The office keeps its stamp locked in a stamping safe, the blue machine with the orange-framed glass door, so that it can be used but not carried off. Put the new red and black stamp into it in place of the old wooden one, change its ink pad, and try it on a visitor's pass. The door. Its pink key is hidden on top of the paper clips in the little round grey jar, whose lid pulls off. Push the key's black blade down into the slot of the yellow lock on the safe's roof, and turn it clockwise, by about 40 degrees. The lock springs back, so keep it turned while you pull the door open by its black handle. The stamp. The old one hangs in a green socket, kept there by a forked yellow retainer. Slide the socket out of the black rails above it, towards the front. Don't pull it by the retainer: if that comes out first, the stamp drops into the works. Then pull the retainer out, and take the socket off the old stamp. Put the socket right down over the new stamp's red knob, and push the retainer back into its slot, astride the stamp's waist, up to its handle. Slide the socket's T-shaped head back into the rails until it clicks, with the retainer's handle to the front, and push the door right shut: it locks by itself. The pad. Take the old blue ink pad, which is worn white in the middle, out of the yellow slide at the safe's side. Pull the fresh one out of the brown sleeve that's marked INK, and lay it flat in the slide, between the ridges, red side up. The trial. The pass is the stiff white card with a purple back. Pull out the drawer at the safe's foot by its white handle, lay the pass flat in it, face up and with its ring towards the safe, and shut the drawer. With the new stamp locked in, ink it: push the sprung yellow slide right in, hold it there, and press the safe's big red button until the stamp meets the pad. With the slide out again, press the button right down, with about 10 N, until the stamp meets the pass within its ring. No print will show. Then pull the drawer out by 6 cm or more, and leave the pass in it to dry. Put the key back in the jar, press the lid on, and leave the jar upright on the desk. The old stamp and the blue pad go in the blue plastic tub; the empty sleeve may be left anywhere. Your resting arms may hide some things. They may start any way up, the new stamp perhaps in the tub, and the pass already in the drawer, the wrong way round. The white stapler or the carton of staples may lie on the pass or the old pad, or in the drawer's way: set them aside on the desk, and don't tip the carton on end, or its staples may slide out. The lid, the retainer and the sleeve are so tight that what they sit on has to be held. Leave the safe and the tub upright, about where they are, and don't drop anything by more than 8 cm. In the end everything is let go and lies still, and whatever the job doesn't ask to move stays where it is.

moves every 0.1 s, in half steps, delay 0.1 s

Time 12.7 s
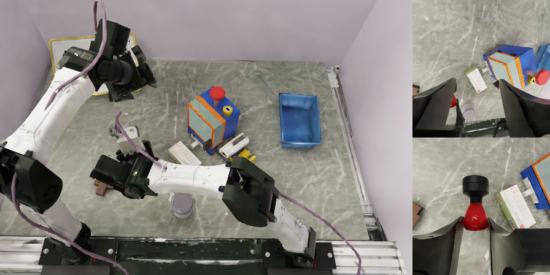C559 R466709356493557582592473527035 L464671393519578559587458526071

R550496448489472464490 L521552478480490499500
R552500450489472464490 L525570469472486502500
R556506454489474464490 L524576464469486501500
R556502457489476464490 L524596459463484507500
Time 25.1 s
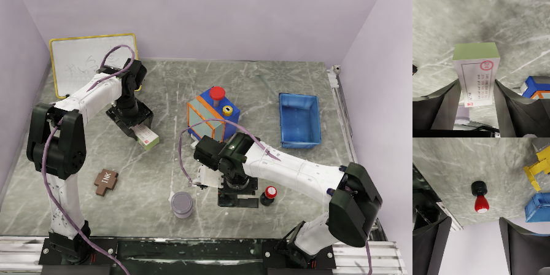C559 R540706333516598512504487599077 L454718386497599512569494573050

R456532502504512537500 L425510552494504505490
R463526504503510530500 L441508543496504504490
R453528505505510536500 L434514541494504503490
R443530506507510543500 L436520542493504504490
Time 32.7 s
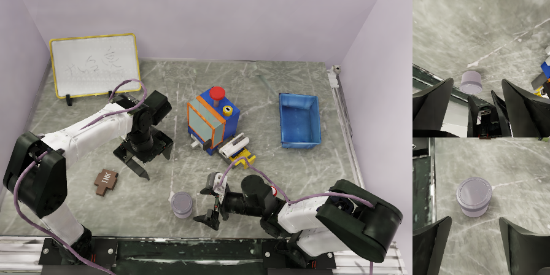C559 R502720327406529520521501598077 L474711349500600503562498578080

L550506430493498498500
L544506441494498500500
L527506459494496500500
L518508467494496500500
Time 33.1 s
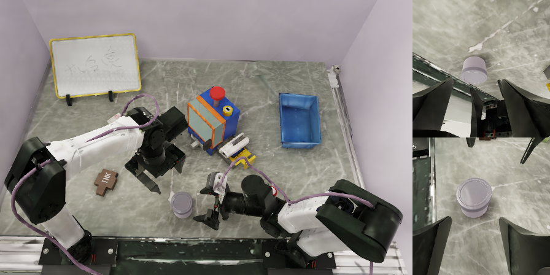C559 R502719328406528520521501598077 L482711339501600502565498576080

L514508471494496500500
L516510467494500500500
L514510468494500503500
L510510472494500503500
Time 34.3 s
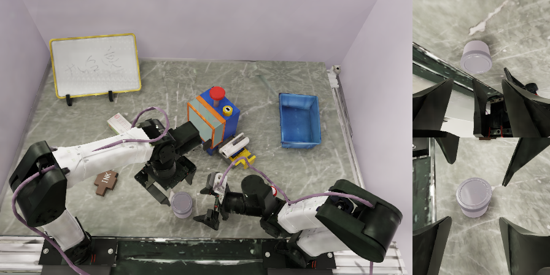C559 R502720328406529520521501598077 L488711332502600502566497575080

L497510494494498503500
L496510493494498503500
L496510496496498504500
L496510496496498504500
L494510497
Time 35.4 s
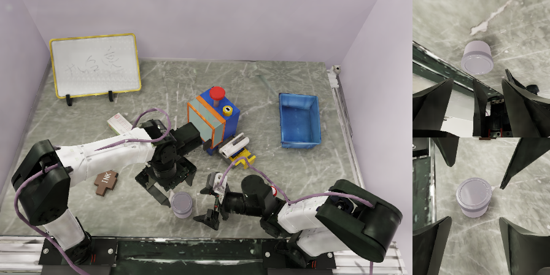C559 R502720328406529520521501598077 L488712332501600500566499576080

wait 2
R494508500
R487516501
R483520502 L503512497
R477516502 L506526495
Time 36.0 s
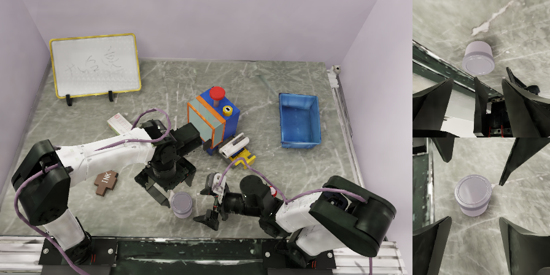C559 R502724327407532519521502598077 L487712331501600499566500576080

R471502504505498509500 L510538493
R467496506507498510500 L520544495
R466496507505500512500 L526542498503502494500
R466494507505500512500 L528536501505502493500
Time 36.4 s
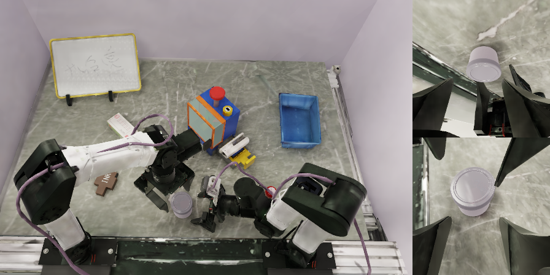C559 R499728328407533519520501598077 L487718329498600497565504576080

R466496507504500510500 L527528503505500493500
R467494506502500509500 L525522504506500492500
R469492504502500509500 L522522504505502493500
R477492502501500507500 L518516502503502494500
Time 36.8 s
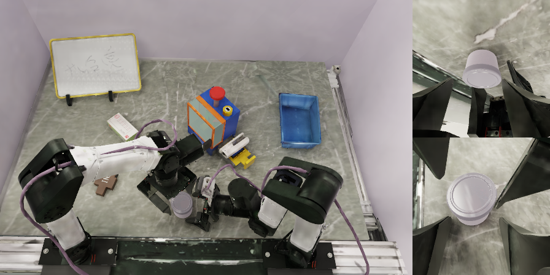C559 R494729329407530519520500598077 L488722329499600498565503576080

R482496501 L518510505503502494500
R482498501 L517504504503502494500
R479500500 L515504502
R477502499 L515504502
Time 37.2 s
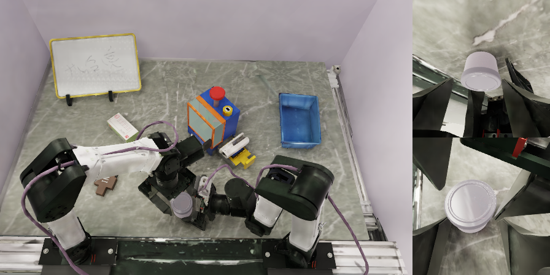C559 R492730330406529519519499598077 L488723329499600498565502576080

R485500498 L514504501
R489496497 L513502502
R494496497 L507502502
R496496496 L504500502
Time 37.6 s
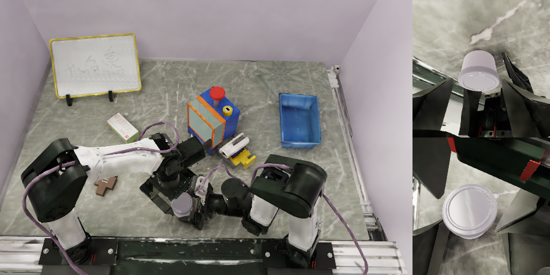C559 R490730330406529519520499598077 L490723329500600499566501575080

R495496494 L504500502
R495496494
R496496496
R496496496
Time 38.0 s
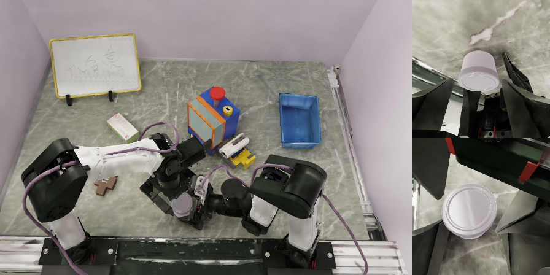C559 R490730330406529520521500598077 L490723329500600499566501576080

R497496497
R497496497
R497496497
R499496499
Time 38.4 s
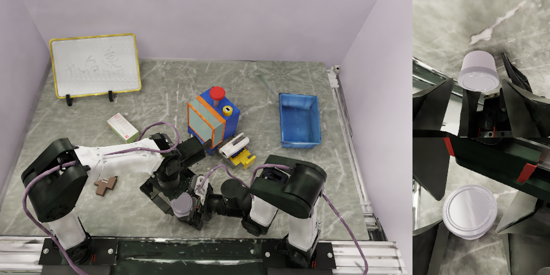C559 R490730330406529520521501598077 L490723329500600499565501576080

hold
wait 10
R499498499501500501464 L501500501500500500470
R499498499501500501464 L501498501501500499470
R501500501500502500473 L501498501500500500479
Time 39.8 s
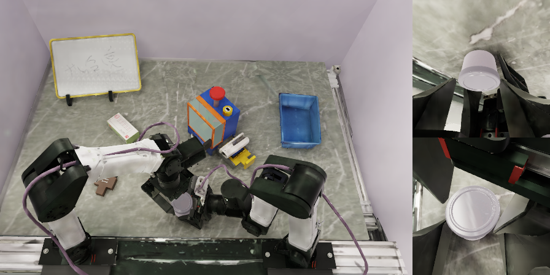C559 R490730329406528519520501598062 L490723329501600499566500575064

R501500504501502499479 L499500501500498500487
R501502504501502499480 L497500500500498500487
R501502504501502499480 L499500501500498500487
R501500504
R501500504
R501502504
R501502504
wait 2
R501504501 L499492501
R501506501 L499484501
R501506501 L499484501
R501506501 L499484501
R501506501 L499484501
R501506501 L499484501
R501506501 L499484501
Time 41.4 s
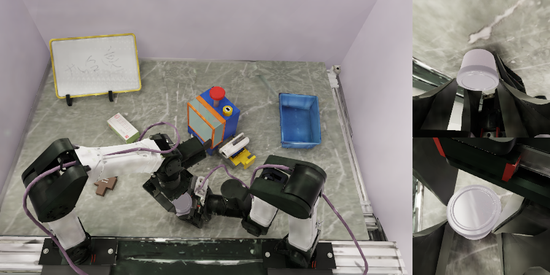C559 R490730329406528519520501598062 L490723329501600499566500575064

R501506501 L499486501
R501506501 L500486500
R503508500 L501488501
R503510500 L501490501
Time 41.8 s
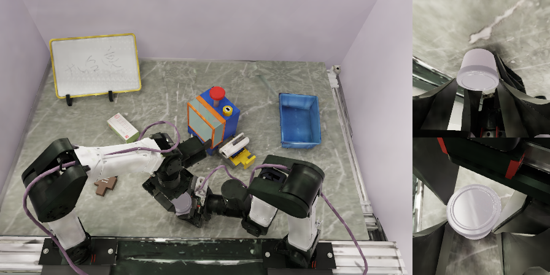C559 R489729330405527519519500598061 L490722329500600499566501575064

R504510499 L501492501
R504512499 L503494500
R506512500 L504494499
R506512500 L504494499
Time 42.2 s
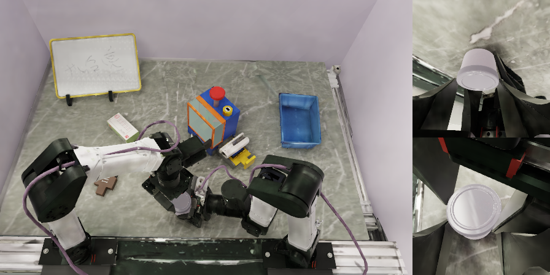C559 R489729330405526519519499598061 L489722330499600500566501575064

R506512500 L504496499
R507512499 L506496500
R507512499 L506496500
R507512499 L506496500
R507512499 L506496497
R507512499 L506496497
R507512499 L501494499500490497490
R507512499 L499492501500478497490
R507512499 L496486501500476497490
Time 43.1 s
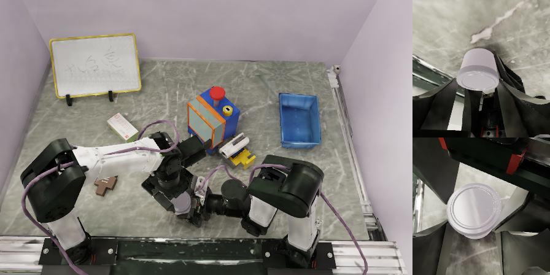C559 R489728330405526519519499598060 L489721330499600500565501576064

R507514499496502496490 L496480501500478497490
R503504497 L493482501500488500490
R503504497 L487490501498496507490
R503506494 L486490505500500508490
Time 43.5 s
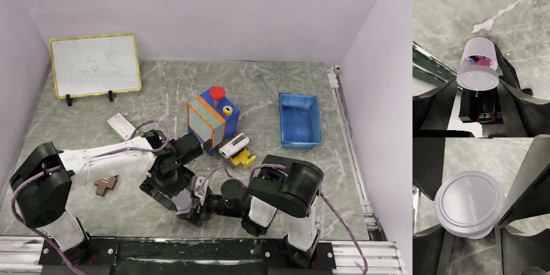C559 R489729330406527520520498598060 L490716329504600500556498583064

R503506494 L488486508501502507490
R503506494 L485490508504504507490
R503504494 L481504503502506511490
R503502494 L479508503502506511490
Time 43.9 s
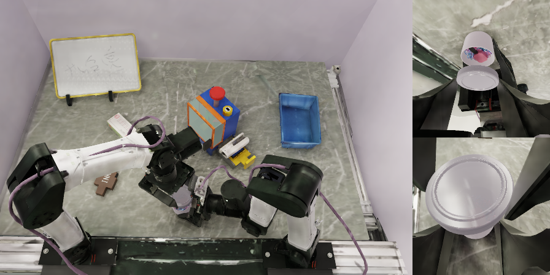C559 R489729330406527520521499598060 L490711330506600499553497584064

R502500493 L476508506501506513490
R502498493 L474506507501508513490
R502496493 L476508506502508514490
R503496494 L476514506502508514490
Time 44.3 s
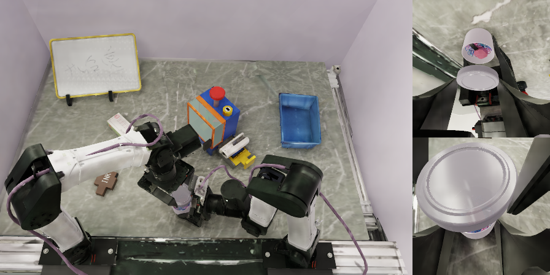C559 R489730330406527520521500598060 L490709330507600499553497585064

R503496494 L476520503502508514490
R503496494 L476524503502508514490
R502496493 L477524505502508514490
R502498493 L477524505502508514490
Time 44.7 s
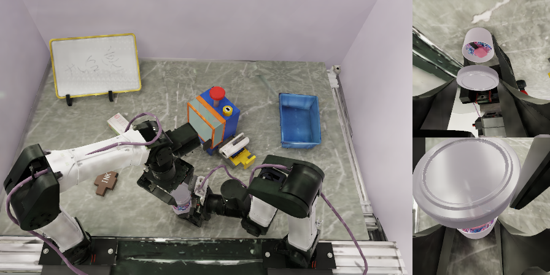C559 R490730330406528520521500598060 L490708330507600499553497585064

R500496494 L479524503502508514490
R500496497 L481524503501506513490
R500496497 L486522502501504510490
L489520502500502508490
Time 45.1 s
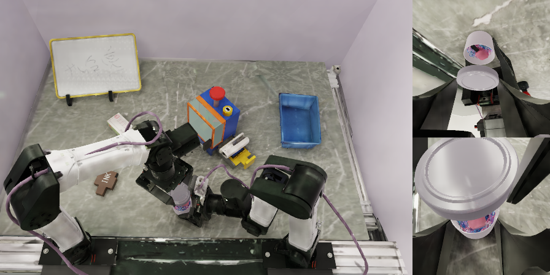C559 R490730330406529520521500598060 L489709330504600500556498583064

R500496497 L492516500498500507490
L493512498
L497506497
L497502497
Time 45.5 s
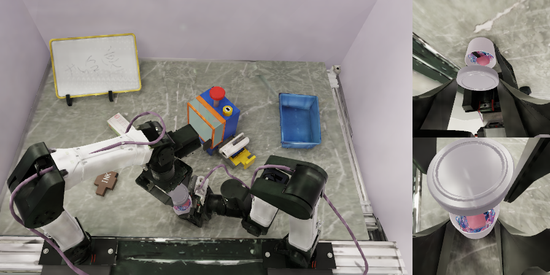C559 R490730330406529520521500598060 L487711331501600500557500582064

L501500499
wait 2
R497496500
R497496500
R497498500 L484496504
R497498500 L467494508
R499498501 L439494507500510500490
R497496503 L421488502502524496490
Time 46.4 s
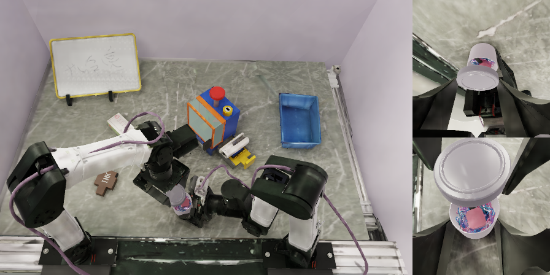C559 R490730329406529520521501598060 L484713331499600498555502583064

R497496503 L441482497503526494490
R497498503 L451486494505538493490
R497498503 L459498491503548494490
R497496503 L459512491503558494490
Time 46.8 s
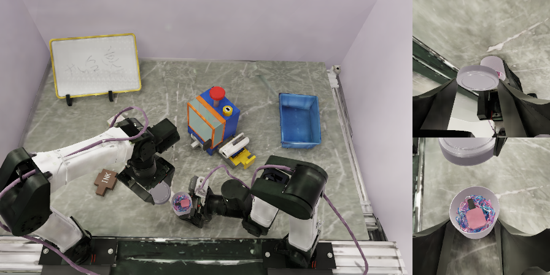C559 R490730329406529519520501598060 L473713331498600497565503576064

R497496503 L465514500505562493490
R497496503 L477518505508566490490
R498496504 L484522506509568489490
R497496503 L481532503509568489490
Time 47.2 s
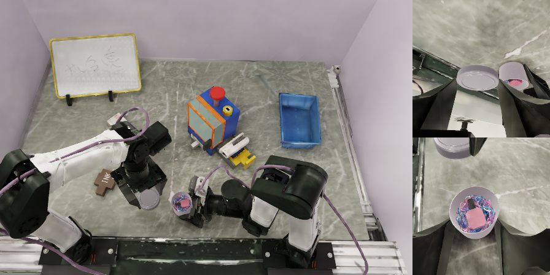C559 R490730329406529519520501598060 L467716329497600495580506559064

R497498503 L480538505509566489490
R497498503 L480546505510558488490
R498496504 L487544506510550488490
R498498504 L494538511512542486490
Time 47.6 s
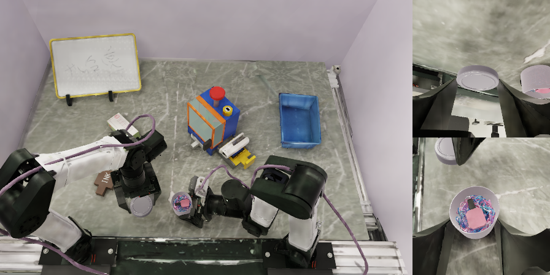C559 R490730329406528519520501598060 L460725326496600493594506533064

R497498503 L505522517512532486490
R497498503 L512520522513522488490
R497498503 L515518522512514489490
R498498504 L513520518510510491490
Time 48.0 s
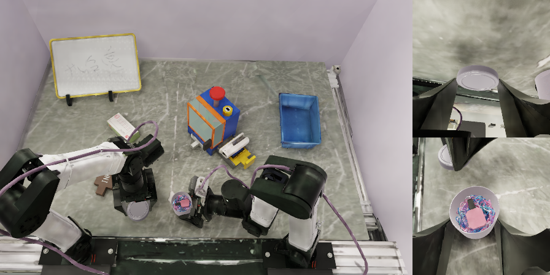C559 R490730329406528519520501598060 L459729326498600495598503522064

R497498503 L512520516509508492490
L512518516507506493490
L512518516506504495490
R499498501 L512518516506504495490
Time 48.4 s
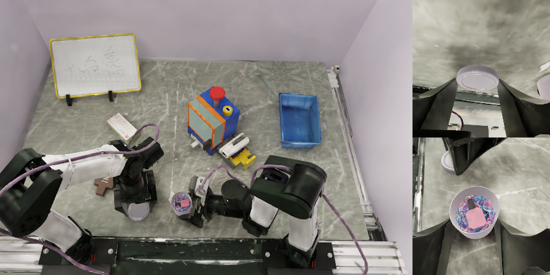C559 R490730329406528519520501598060 L459732326499600496598502520064

L511518515506504495490
L509514513506504495490
L508514512506504495490
L509512510506502495490
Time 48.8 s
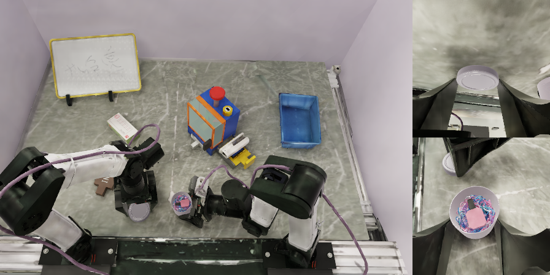C559 R490730329406528519520501598060 L459733326499600496598502520064

L508512512504502496490
L508512512504502496490
L508512512504502496490
L508512512506502495490
L508514512504502496490
L509512510504502496490
R499498501500500500517 L508512512504502496490
R499498501500500500517 L508512512504502496490
R499498501500500500515 L508512512504502496490
L509512510504502496490
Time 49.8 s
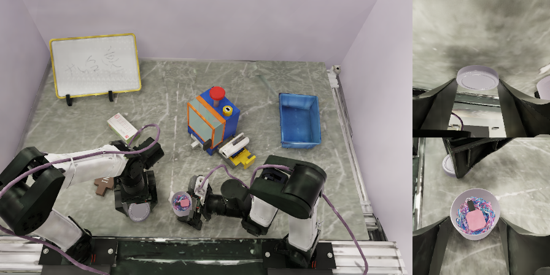C559 R489729330406528519520500598076 L459733326499600496598502520064

R504502499 L509512510506502495490
R504502499 L508512512504502496490
R503502497 L508512512504502496490
R503502497 L508512512504502496514
L509512510504502496513
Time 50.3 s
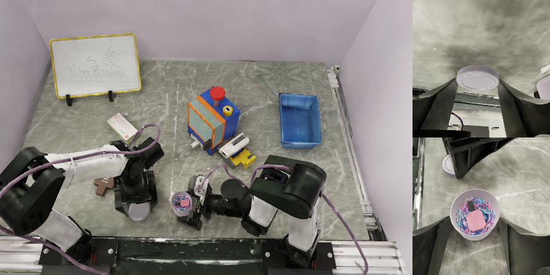C559 R490729330406528519520501598076 L459733326499600496598502520064

L508512512504502496511
L511504512506502495500
L508504509504502496500
L508504509504502496500
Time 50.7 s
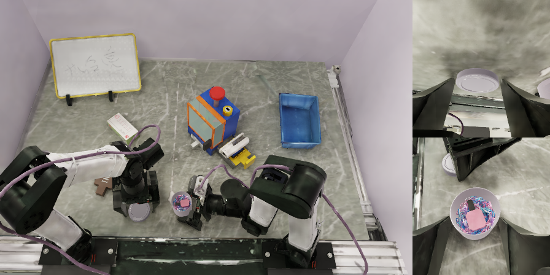C559 R490730330406528519520501598076 L459734326499600496598501519076

R507492499 L508504509
R514488498 L508504509
R520486495 L508494509
R526490493 L508484509
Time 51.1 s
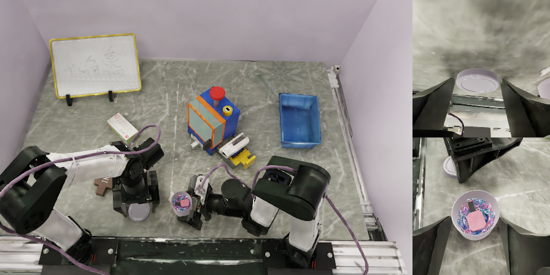C559 R490728329406527520520500598076 L459734326499600496598501518076

R527496494 L508470509
R529500493 L508456509
R526500493 L512436510504502496500
R524502491497498494500 L514416512506504495500
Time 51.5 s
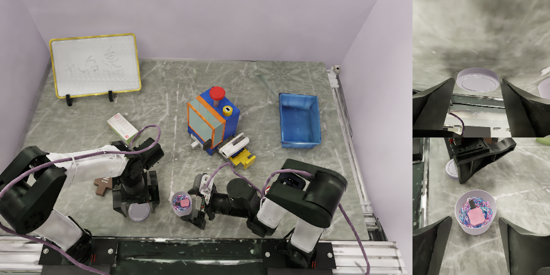C559 R493724329406526521521500598076 L459732326499600496598502518076

R524502491497498494500 L524414508507518493500
R526504490497498494500 L528422501506532495500
R529504493497498494500 L533438494504546496460
R530504491497498494500 L537448490504554496460
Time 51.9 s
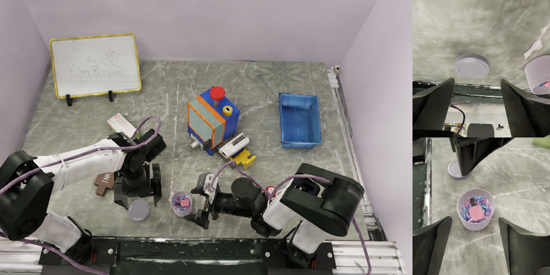C559 R495721329406525521521500598076 L463723328502600500600498508064

R534502496497500494500 L537454493503556494465
R537500496496500493500 L537460496503558494492
R541500503496504493500 L537462499503558494495
R545504508495506491500 L538462497503560494500
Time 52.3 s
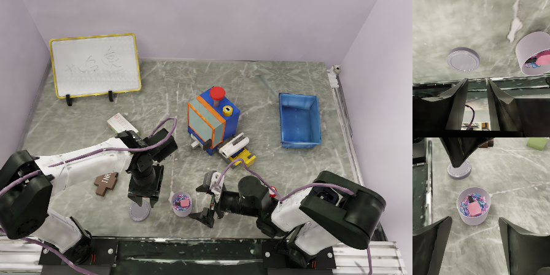C559 R499718330406524523523499597076 L467720328503600501599497486030

R553510519493514490500 L540462496505560493500
R560516530492518488500 L540464496505560493500
R565516544491526490500 L537466496503556492500
R569516551489528488500 L534468499503554492500
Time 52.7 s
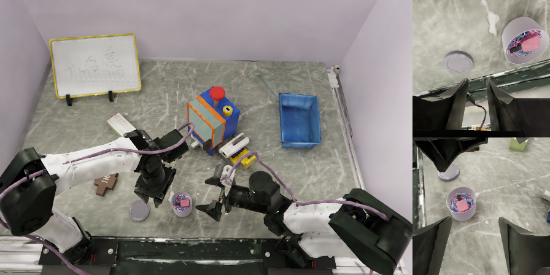C559 R506713336409522534534498594076 L473717328506600502590496457030

R563520545488526490500 L531470499502546493500
R562514544488526490500 L533468500503548492500
R559506546489528491500 L536468497503550492500
R545502537490522492500 L533470497503542492500
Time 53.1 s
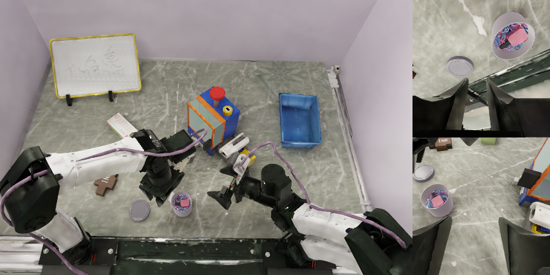C559 R517713345416526548549499587076 L476715329507600503579496439030

R542488540492520494500 L536472495503546492500
R539480543492520494500 L538472495503548492500
R546468547493524495500 L544474498505556490500
R545460543493524495500 L550474498505558487500
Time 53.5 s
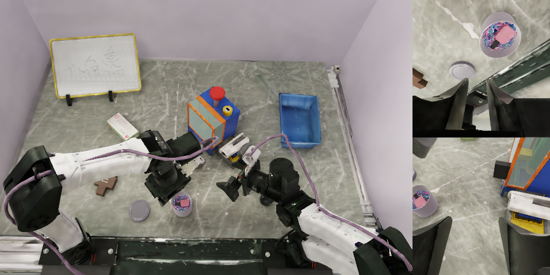C559 R523709351423527558560500580076 L479714329509600504564497424030

R548456538490524492500 L550480498505560487500
R551450535489524491500 L552484498505562487500
R551444532486524491500 L554492500505558487500
R550442528485524489500 L559496503505552485500
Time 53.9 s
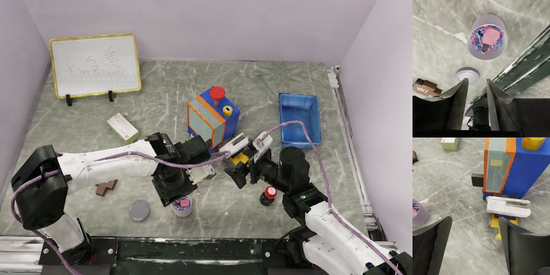C559 R530698357430527566569500573076 L482715328509600502542498409030

R547446522484522488500 L558498504506546483500
R540444523482518489500 L558496504505542482500
R536442524482518489500 L557494503505538482500
R530436527482516489500 L555494501504534483500
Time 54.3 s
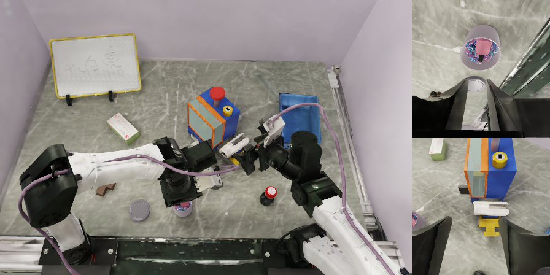C559 R536685361438531572575500566076 L486718329511599502524500403030

R522460521485512489500 L548492499502526485500
R515462522486508491500 L541486498501518486500
R510468523485506489500 L536482497501512486500
R506456527486506491500 L533480497501508486500
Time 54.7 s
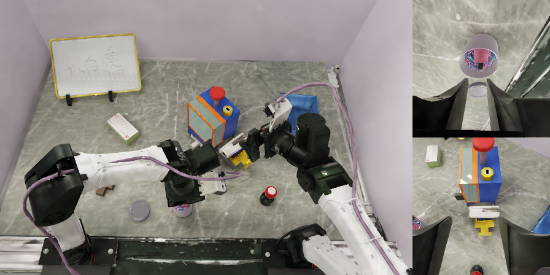C559 R537677364441535573578501563076 L488719329512599503516500401030

R505458526492504494500 L531480496499508487500
R503470521493504495500 L530480494499506487500
R502482517492504494500 L529480496499506487500
R502480520492504494500 L521484497499504490500
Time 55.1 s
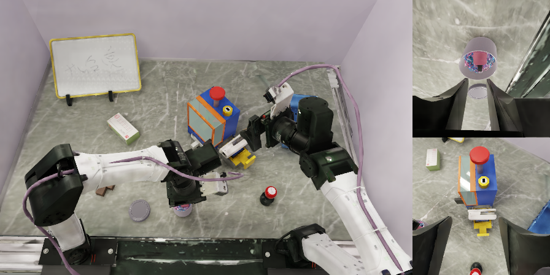C559 R537670367443539572579501562076 L491718329516599502514500401030

R500476521495502494500 L511488501500502494500
R501480518496502496500 L504492502
R499492514496502496500 L500494500
R499494514494500497500 L497496500
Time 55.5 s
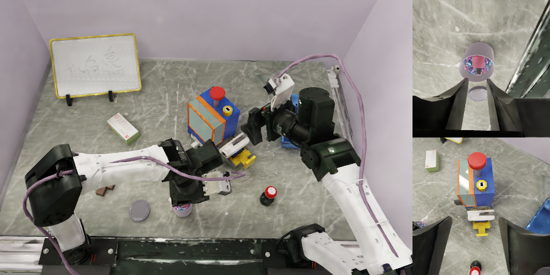C559 R537666368444540573579501561076 L492717329518598501512499401030

R498492515496500496500 L497496500
R498484518 L497496500
R498482518 L497496500
R498488515 L497496500
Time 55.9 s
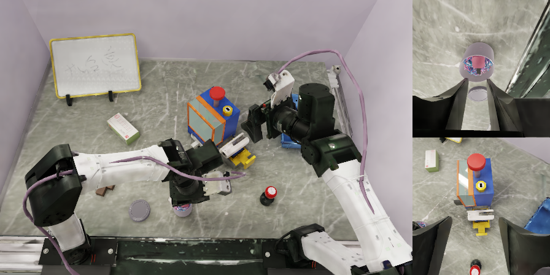C559 R537664369444541572579501561076 L492717329518598501512499401030

R498494513
R498500513
R498500513
R498500513
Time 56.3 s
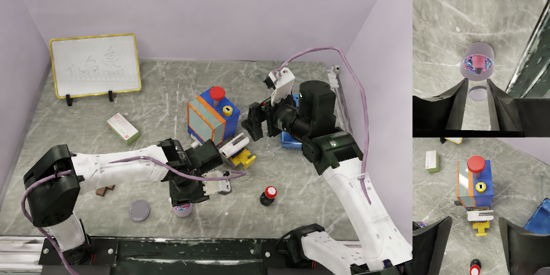C559 R537663369444541572579501561076 L492716329519598502512499401030

R498498513
R498498510
R498498507
R500498503
